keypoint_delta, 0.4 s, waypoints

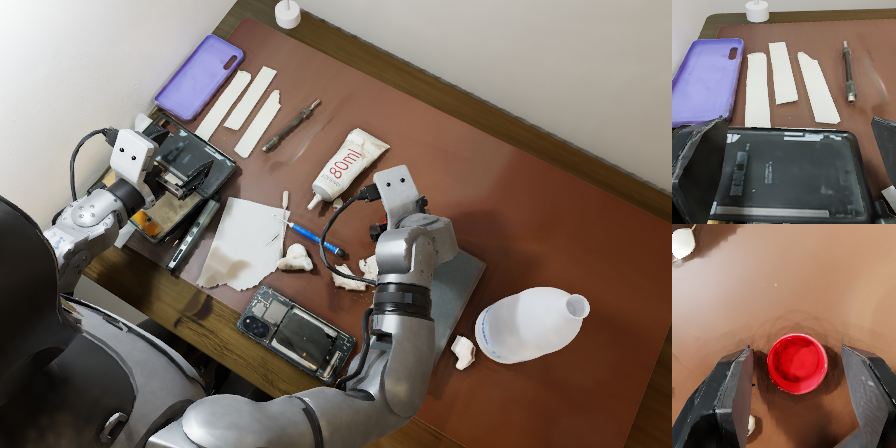R 90 740 244, -14 90 41, 95 0 32, 48. L -215 681 341, 54 32 78, 82 -1 -57, 80. Camera 755, 1 95 32, 100 -1 0

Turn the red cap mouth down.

R500500500542501515457500486 L500500500477500516523500484
